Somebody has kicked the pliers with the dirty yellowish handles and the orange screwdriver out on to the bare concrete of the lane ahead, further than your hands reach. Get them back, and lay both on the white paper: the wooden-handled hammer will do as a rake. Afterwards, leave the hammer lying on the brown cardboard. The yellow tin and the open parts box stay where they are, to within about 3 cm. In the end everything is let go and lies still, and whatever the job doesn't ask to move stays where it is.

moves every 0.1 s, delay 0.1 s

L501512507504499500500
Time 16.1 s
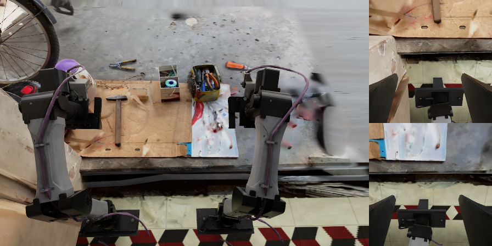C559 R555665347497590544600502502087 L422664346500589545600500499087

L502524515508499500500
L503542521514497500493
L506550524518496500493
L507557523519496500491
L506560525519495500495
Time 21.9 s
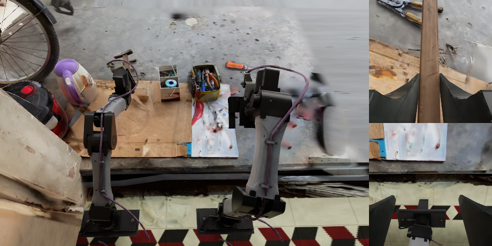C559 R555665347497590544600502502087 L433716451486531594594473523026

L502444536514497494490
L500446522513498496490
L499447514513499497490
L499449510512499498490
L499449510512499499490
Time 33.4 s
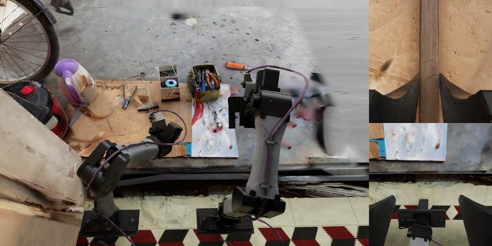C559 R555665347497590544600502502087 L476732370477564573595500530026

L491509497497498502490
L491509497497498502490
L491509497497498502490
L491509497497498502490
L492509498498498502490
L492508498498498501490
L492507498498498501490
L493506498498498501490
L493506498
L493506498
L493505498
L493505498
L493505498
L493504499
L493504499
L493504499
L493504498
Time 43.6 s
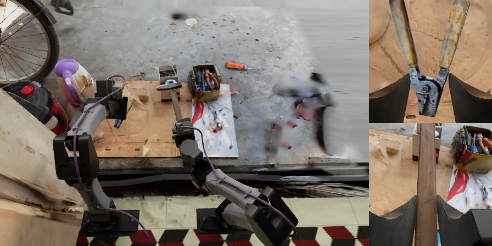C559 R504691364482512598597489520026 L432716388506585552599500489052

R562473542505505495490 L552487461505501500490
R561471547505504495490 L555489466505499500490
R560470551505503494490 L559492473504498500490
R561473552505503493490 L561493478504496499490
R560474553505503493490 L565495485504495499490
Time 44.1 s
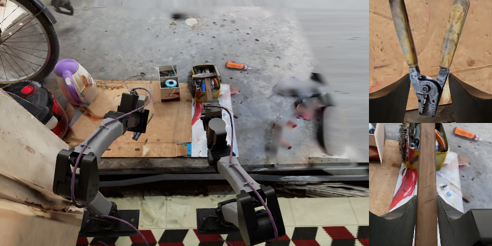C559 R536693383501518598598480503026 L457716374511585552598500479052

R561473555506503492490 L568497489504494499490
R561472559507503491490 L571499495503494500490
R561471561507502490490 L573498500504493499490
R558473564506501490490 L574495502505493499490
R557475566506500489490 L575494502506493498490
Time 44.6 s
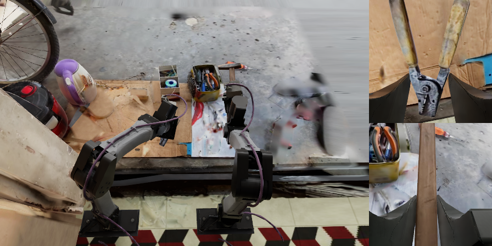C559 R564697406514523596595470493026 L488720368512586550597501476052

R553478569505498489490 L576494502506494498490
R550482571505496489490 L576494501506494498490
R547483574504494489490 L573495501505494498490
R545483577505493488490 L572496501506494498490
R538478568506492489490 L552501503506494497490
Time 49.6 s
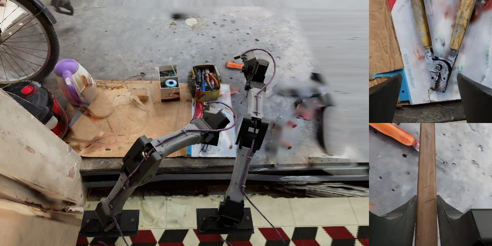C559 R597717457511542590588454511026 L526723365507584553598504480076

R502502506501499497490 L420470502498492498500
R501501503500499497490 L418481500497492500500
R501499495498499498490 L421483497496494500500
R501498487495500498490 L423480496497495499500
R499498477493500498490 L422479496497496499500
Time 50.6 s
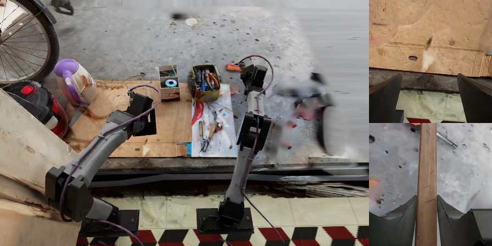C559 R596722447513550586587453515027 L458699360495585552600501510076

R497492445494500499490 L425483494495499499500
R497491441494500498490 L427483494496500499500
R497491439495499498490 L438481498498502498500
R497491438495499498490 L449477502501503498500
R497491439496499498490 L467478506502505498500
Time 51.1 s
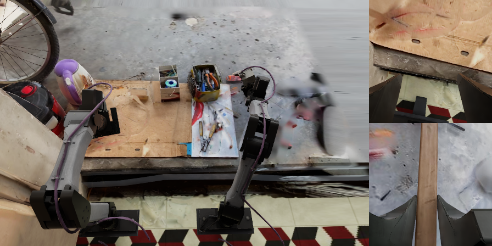C559 R595723426514556581587454517027 L425694355488589544597502522076

R496491439496499499490 L478483507502506498500
R495493439497499499490 L490488508502506498500
R495495438497499499490 L496493508502505498500
R495497438496499499490 L500495508501504498500
R494496439496499499490 L500495508501503498500
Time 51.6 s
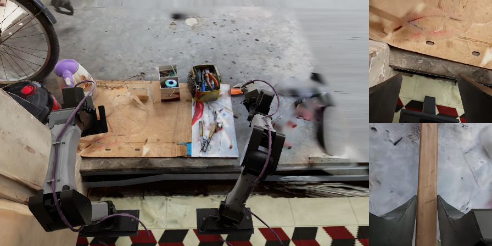C559 R594722403515560578587454518027 L417690354489588545598502521076

R493496440497499499490 L499495508501503498500
R493499439496499499490 L499495508501502498500
R493500439496498500490 L499495508501502498500
R492501440496498500490 L499495508501502498500
R492502444497498500490 L499495508501502498500
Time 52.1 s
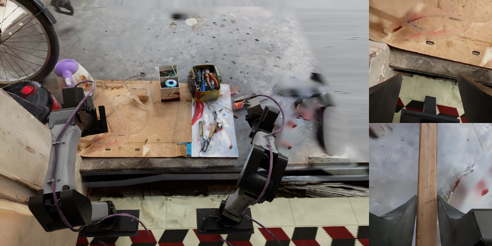C559 R593720380517563575587454519027 L417690354489588545598502520076

R491503449497498499490 L499495508501502498500
R491503453497498500490 L499495508501502498500
R492504455497498500490 L499495508501502498500
R493493470501498500490 L500497506
R494483485506498500490 L500500504
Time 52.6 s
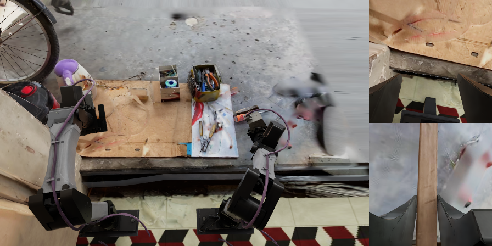C559 R593719362518565574587454520027 L417689355490588546598501519076

R494471499511497500490 L500500502
R494462506514498500490
R494461509515498501490
R494460511515498501490
R495465510513498501490
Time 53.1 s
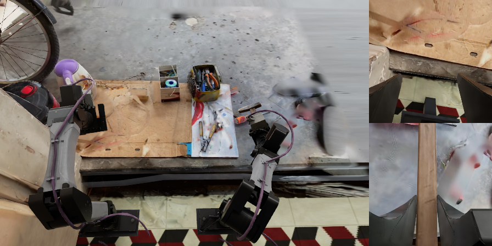C559 R592712361519558579586451516026 L417689356491588546598500518076

R496468509512498501490
R497471509510498500490
R498473507509498500490
R499475506508498500490
R499475506508498499490
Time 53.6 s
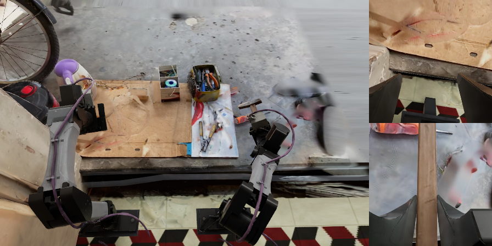C559 R591709362517555582587452514026 L417689356491588546598500518076

R499475506508498499490
R499475506508499499490
R499475506508499499490
R499475506508499499490
R499475506508498499490
R499475506508498499490
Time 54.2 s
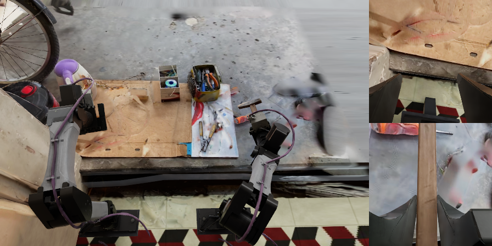C559 R591709362517554582587452513026 L417688356491588546598500518076

R500478506507498499490
R500482505506499499490
R500484503505499499490
R500485503505499499490
R500485503504499499490
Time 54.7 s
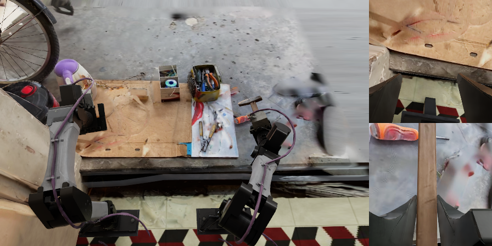C559 R591706363517552584587452513026 L417689356491588546598500518076

R500486503504499499490
R500485503504499499490
R500485503504499499490
R500485503504499499490
R500485503504499499490
R500486503504499499490
R499487502504499500490
R499492501
R499496501
R500497501
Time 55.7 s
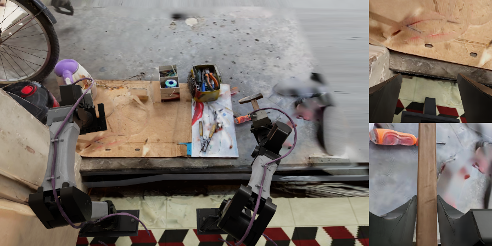C559 R591704364517550585586451512026 L417689356491588546598500518076

R500497501
R484497497501498502490
R468497494500495504490
R443499488500492508490
R424505485499489511490
R414514480497488514490
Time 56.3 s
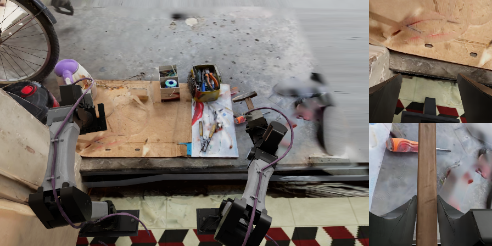C559 R580699362510548587587453516026 L417689356491588546598500518076

R415519478495489515490
R418520477494491515490
R421520477493492515490
R424521478492494515490
R427522480492495514490
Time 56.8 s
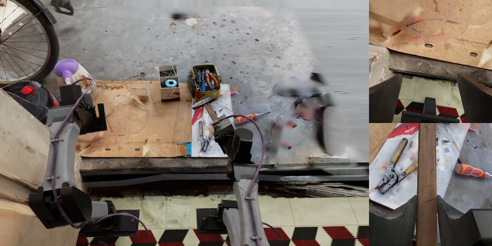C559 R542697354480548586586467539026 L417689356491588546598500518076

R431525485491498513490
R435526490491500511490
R440528501491502510490
R445531508491503508490
R449531520492505506490
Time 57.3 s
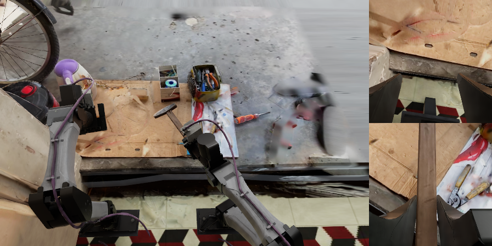C559 R507700349457547577582485555026 L417689356491588546598500518076

R451528529493505505490
R454524545494507505490
R456521557496507505490
R460525560496507504490
R464530557495507503490
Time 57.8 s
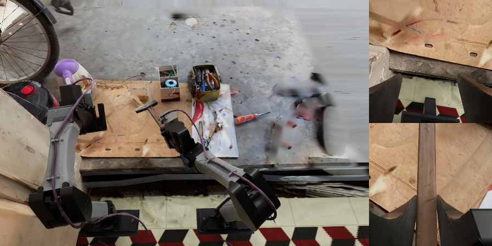C559 R484711365454550574584496555026 L417689356491588546598500518076

R477542539493506500490
R487550524492505498490
R498550511493504497490
R502547505494503496490
R504534503497503497490
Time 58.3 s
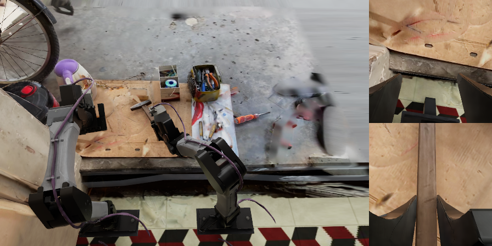C559 R474727377457556570585500552026 L417689356491588546598500518076

R505526502498502498490
R507524500498502498490
R508524498497502497490
R509522496497502496490
R509521495497502496490
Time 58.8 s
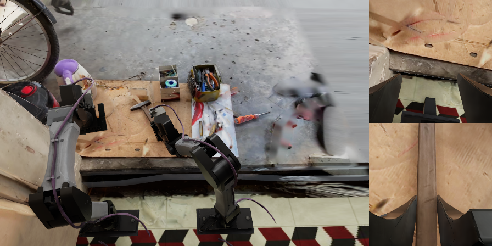C559 R473730379456555571585501552026 L417689356491588546598500518076

R509521495496502496490
R509521495496502496490
R509521495496502496490
R509521495497502496490
R510521495497503496490
R510521495496503496490
R509521494496502496490
R509521495496502496490
R509521495496502496490
R509520495496502496490
R510520495496502496490
R510520495497502496490
R510521495497502496490
R510521495496503496490
R510521495496502496490
R510520495496502496490
R510520494496502496490
R510520495497503496490
R510520495497503495490
R510521494496502495490
R509520494496502496490
R509520495497502496490
R509520495497502496490
R510524494496502496490
R509526494496502496490
R510530494496502495490
R510532494496502495490
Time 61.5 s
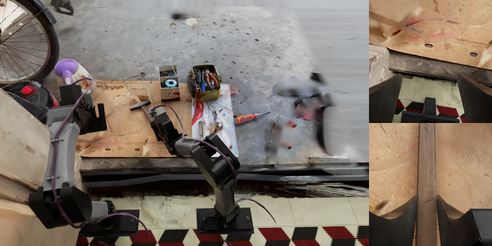C559 R472731379455554571585502552026 L417689356491588546598500518076

R511532493496502495490
R512532491495502495490
R513530490495502494490
R513530490495502494490
R513530490495502494526
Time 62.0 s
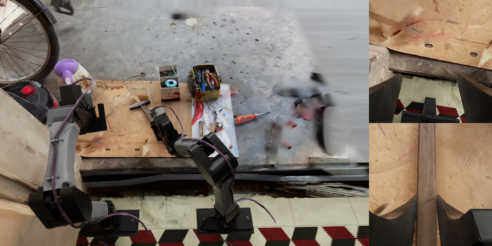C559 R472732380455553572585502552026 L417689356491588546598500518076

R513530489495502494526
R514530489494502494522
R515533487493502493500
R515533487493502493500
R515533487493502493500
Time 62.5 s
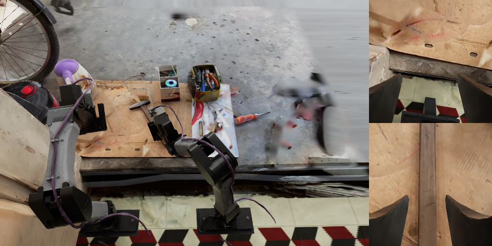C559 R471731381454551573585503552051 L417689356491588546598500518076

R515533487493502493500
R515518487493502493500
R515503487493502493500
R517475492495504495500
R517443501499507500500
R535441513500518506500
R553453520499529509500
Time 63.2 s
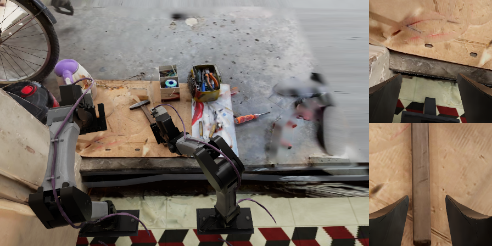C559 R478728376461563568587501549051 L417689356491588546598500518076

R571477517494537510505
R577490515491540510505
R577490513491541511506
R577486514492542511500
R575482516494542511500
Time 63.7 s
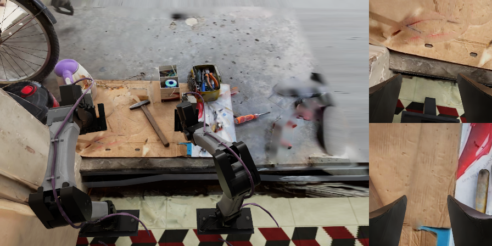C559 R507722383489570571599512503056 L417689356491588546598500518076

R575480517495542511500
R575482516494542511505
R575486516494542510505
R575493516492541510505
R575500513490541509500
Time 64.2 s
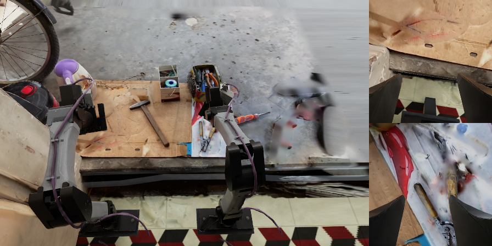C559 R539715389517579559583521449062 L417689356491588546598500518076

R575500513491541509500
R574498514492541508500
R573503514492538507505
R571509514493535506505
R557523511495525504500
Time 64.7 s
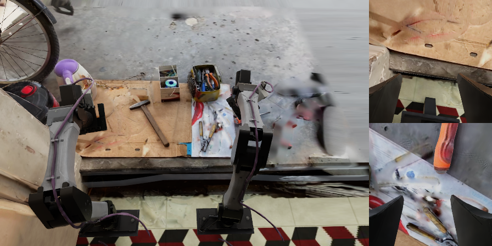C559 R570713395531590532543517411066 L417689356491588546598500518076

R543532507497515502500
R526531502497507500500
R516525502498503500500
R507517500
R503513497497500500500
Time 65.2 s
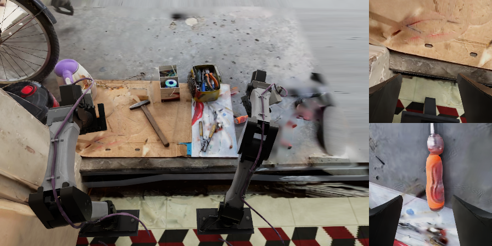C559 R585721399533591526526517405067 L417689356491588546598500518076

R501513495496500500500
R501513495496500500500
R500513495496500500500
R500513495496500500500
R500513495496500500500
R500513494495500500500
R500513494495500500500
R500512495496500500500
R500510495496500500500
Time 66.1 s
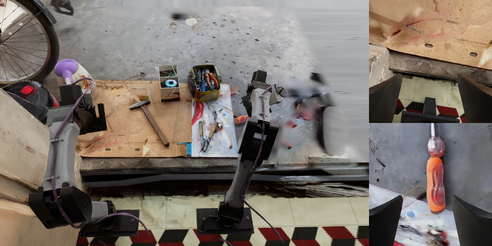C559 R586721400533591526525518405067 L417689356491588546598500518076

R501510495496500500500
R500510495496500500500
R500510495496500500500
R500509495496500500500
R500509495497500500500
R500509495497500500500
R500509495496500500500
R500509495496500500500
R500509495497500500500
R500509495497500500500
R500509495496500500500
R500509495496500500500
R500509495497500500500
R500508495497500500500
R500515494496500500500
R499521494496499500500
R498530493496499500500
R497537490495498500500
R497537489494498501500
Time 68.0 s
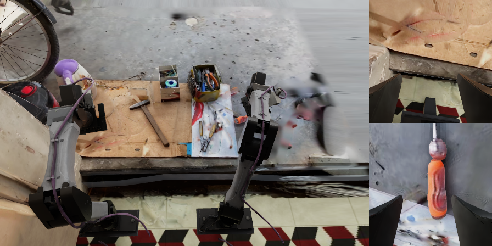C559 R586725401534590527525519405067 L417689356491588546598500518076

R497535490494498501500
R497530491495499501500
R497528491495499501500
R497523491495499501500
R497520491495499500500
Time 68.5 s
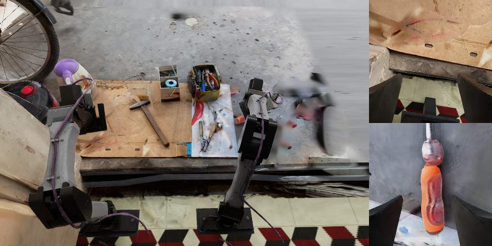C559 R586733400534590527526518405067 L417689356491588546598500518076

R497517491495499500500
R497515491495499500500
R498514492495499500460
R498514492495499500460
R498514492495499500460
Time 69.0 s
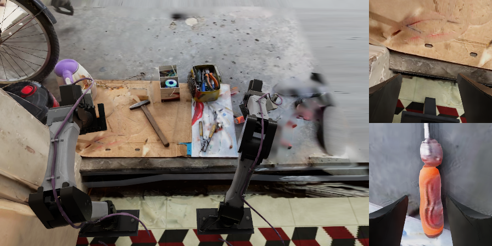C559 R586734400534590527526518405042 L417689356491588546598500518076

R498513492495499500469
R498513492495499500470
R498513492495499500470
R498501492495499500490
R498489492496499500490
R496472492497495500490
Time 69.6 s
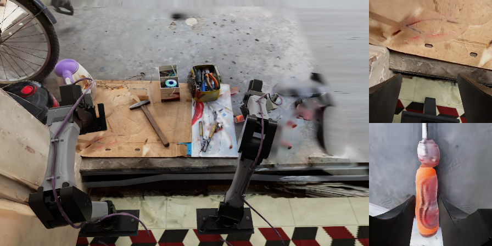C559 R585734399533591525526517405031 L417689356491588546598500518076

R494457494499491499490
R486456493503480499490
R479454493507470499490
R470459485508461499490
R463469478506455499490
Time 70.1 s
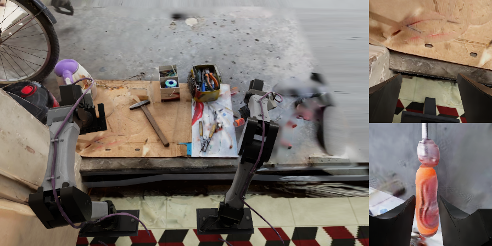C559 R581729392527593525543511410032 L417689356491588546598500518076

R458479475503452500490
R457482474502450500490
R458482476504450500490
R458480477506449501490
R460482480506453501490
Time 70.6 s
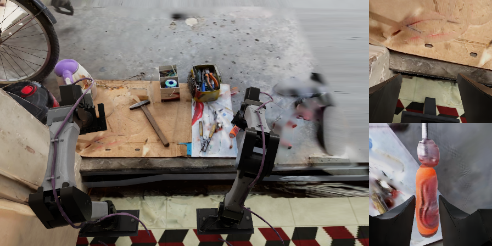C559 R568727379508594534583512446031 L417689356491588546598500518076

R462485483506456501490
R470493488506465501490
R477499491506473501490
R485505496506482501490
R488508499506489501490
